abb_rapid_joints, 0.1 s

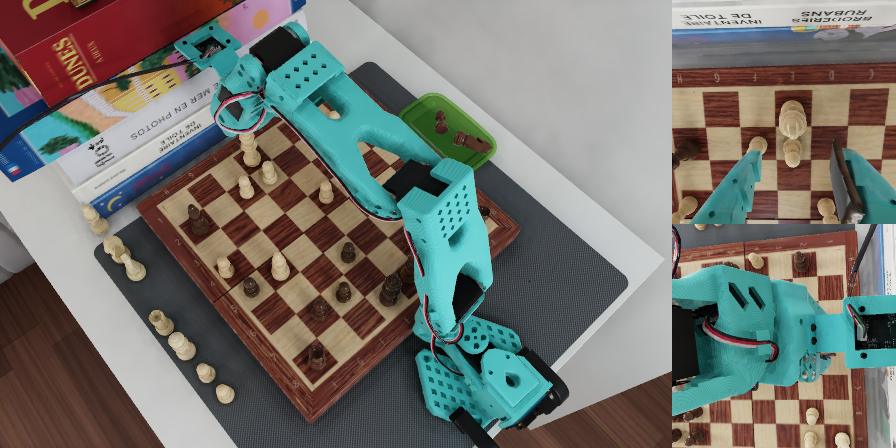R joints -7 23 -33 77 -93, 289 22 104, 41 4 -91, 3 -100 -3, 23. Camera -26 180 559, 34 -29 -89, -64 -77 1
MoveAbsJ [-6.7,23.1,-33.5,77.5,-92.9], vmax, fine, tool0;
g_MoveTo 22.6;

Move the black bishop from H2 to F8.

MoveAbsJ [-6.7,21.9,-33.0,77.3,-93.3], vmax, fine, tool0;
g_MoveTo 22.8;
